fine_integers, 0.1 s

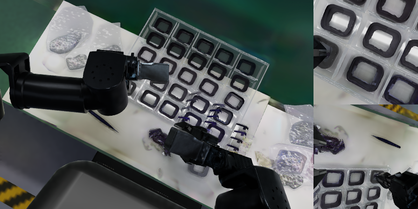R 252 -13 92, 11 60 -79, 99 4 17, 39. L 324 192 22, 0 1 -100, -92 -39 0, 0. Camera 170 7 859, 17 9 -98, 45 -90 0
25175,-1292,9171,-18117,-19914,-7744,3865,32363,19156,2197,-26119,17359,69,0

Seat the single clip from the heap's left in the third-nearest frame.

26375,-4004,9620,-18957,-17931,-8680,3292,32254,18943,1678,-26148,17369,80,0
